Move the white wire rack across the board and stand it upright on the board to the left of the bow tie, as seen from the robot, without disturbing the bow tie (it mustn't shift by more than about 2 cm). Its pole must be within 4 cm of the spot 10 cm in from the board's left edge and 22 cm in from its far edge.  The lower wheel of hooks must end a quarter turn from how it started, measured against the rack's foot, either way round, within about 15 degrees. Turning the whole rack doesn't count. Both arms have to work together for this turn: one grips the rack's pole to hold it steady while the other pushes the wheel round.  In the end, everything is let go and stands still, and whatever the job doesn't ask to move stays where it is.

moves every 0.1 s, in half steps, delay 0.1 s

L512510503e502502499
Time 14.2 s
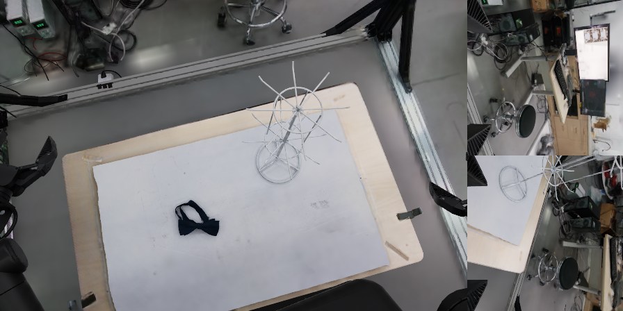C575 R614695300454560565581499559108e619659174 L384695322516528595599499484109e426677193

L541538511495504503500e511508499
L587576521491508504500e523516498
L636606526488512505500e536524495
L682626524488518505500e546528490
L721632516490522506500e553530487
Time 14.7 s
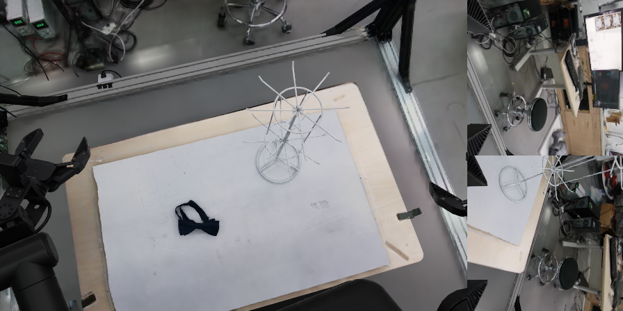C575 R614695300454560565581499559108e619659174 L403711327519534592598502479108e431680193

L754626502493524504500e560530483
L778610483496526501500e566528478
L788586467499526498500e566526476
L788558453503526495500e567522474
L775530441506524493500e562516475
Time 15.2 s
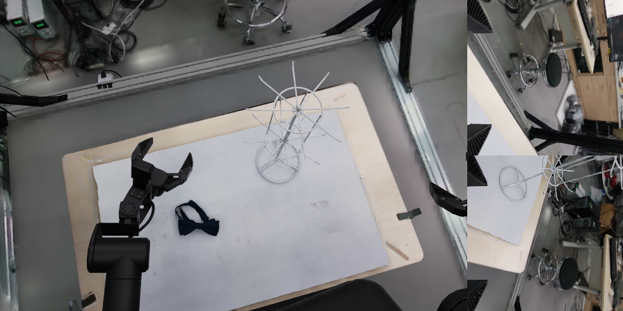C575 R614695300454560565581499559108e619659174 L473738324537537585591504458108e447687188

L745508435506520491500e556512476
L705490439507516489500e547508477
L652484450505512489500e536506483
L592486467504508493500e522502489
L537492487e509500496
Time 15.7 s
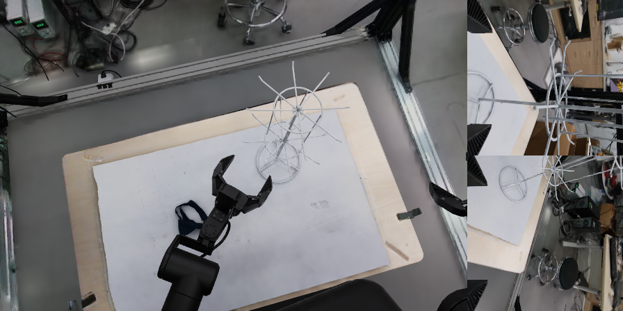C575 R614695300454560565581499559108e619659174 L518737311550529582585500448108e457689184

L509498498
hold
hold
hold
L526510511500500500460
L552522524500500500460
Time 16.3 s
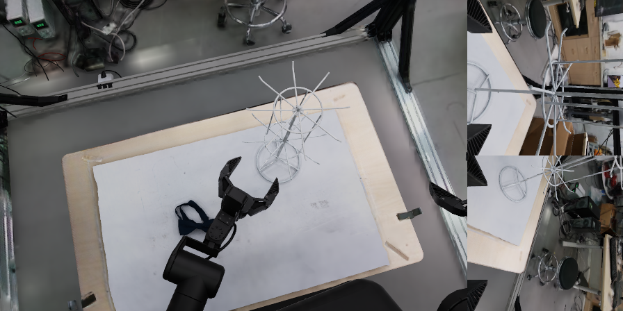C575 R614695300454560565581499559108e619659174 L520738312550529582585501448105e459689185

L561522527500500500460
L539514519500500500460e497502543
L523510523500500500470e484500545
L518512527499502502480
L519508528500502500490
